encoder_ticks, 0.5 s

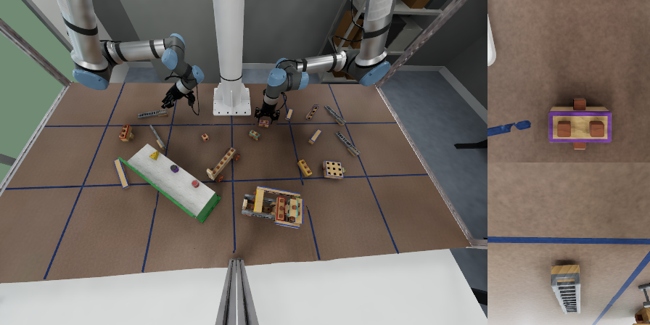R joints -5 -77 124 -148 86 3, 113 -421 98, 9 -80 -59, 100 9 3, 43. L joints -15 -105 -118 -93 -100 -248, 241 205 68, 0 -1 -100, 20 98 -1, 78. Camera 857 1 809, -41 7 -91, 6 100 5
1994,1177,3464,365,3027,2080,43,1874,857,703,995,909,-775,78

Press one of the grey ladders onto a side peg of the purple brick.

1978,1162,3473,369,3022,2085,43,1874,857,703,995,909,-775,79
